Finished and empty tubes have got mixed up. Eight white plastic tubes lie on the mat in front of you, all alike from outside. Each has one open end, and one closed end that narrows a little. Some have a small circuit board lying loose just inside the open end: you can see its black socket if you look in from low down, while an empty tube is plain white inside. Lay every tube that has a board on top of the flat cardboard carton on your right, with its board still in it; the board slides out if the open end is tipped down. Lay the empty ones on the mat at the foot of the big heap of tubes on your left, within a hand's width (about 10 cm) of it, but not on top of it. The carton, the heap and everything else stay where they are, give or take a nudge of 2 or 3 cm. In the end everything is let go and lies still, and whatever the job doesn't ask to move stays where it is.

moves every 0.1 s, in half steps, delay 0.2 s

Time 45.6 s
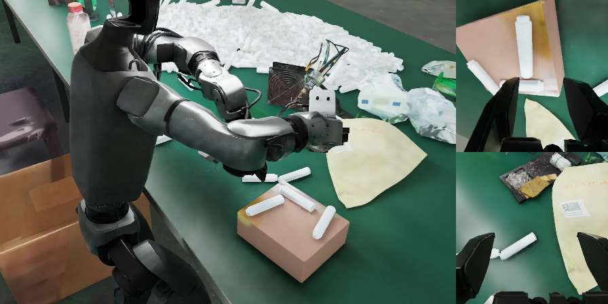C538 R544643438509562578599502487081e504599375 L512648412530593478460533585041e478606465

R496520507494524504475 L454514569511510510500
R495514506496518504494 L461510546507512508500
R496514507496518504500 L461510543507510508500e490484542
R498516508495520502500 L455512549507510508500e486480546
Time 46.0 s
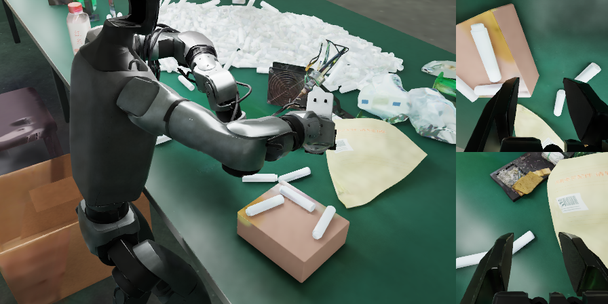C538 R544645438517564575597501477043e504599375 L506650422524595482463526589041e477606475

R497518510494524504500 L450514564509508509500
R496514509496518503500 L458510544507508508500
R496514509496518504500 L459510542504506509500
R496514512495520502500 L454514551505504512500
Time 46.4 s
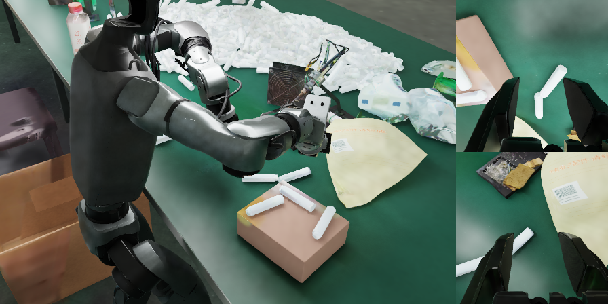C538 R544649439525568569594501465043e504600375 L499653432519597486466520592041e474605483

R495518511494524504500 L448516563507502513500
R496512509496518503500 L458510544506504510500e477482533
R496512509496518504500 L456510543504502511500e475480532
R497514510496520504500 L453514550503500513500
